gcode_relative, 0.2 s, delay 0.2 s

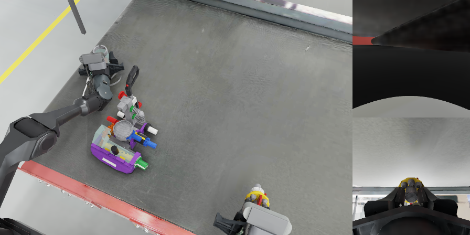R 282 -328 176, 82 -2 -57, 3 100 1, 20. L 673 310 33, 86 49 -13, -49 87 -1, 52. Camera 131 -195 760, 46 17 -87, 35 -94 0

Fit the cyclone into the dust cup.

T1 G91 G1 X0.0 Y0.0 Z0.0 A0.0 B0.0 C0.0 S0.6
T2 G91 G1 X2.2 Y-5.8 Z20.7 A0.0 B-0.4 C-1.3 S11.1
